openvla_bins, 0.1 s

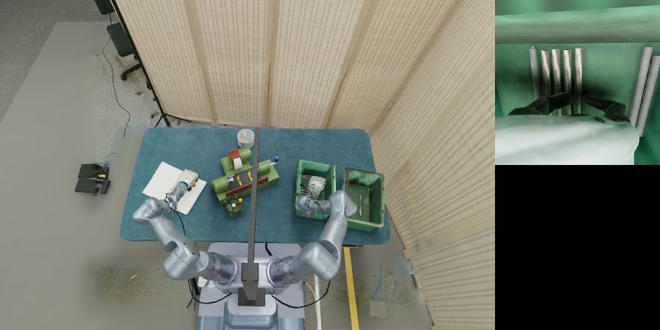R 353 141 1493, -1 62 78, 16 -77 61, 14, tips 0 106 102, -20 122 130, -26 79 87, -42 75 79, -59 69 78. L -302 110 1528, 2 48 88, 49 -77 41, 44, tips 4 87 123, 21 126 146, 30 69 105, 44 68 91, 58 62 77. Camera 1407, -2 -48 -88

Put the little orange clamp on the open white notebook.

128 128 128 128 128 128 55 128 128 128 128 128 128 128 128 128 128 128 128 128 128 128 128 128 128 128 128 128 127 128 128 128 128 128 128 128 128 128 128 128 128 128 128 128
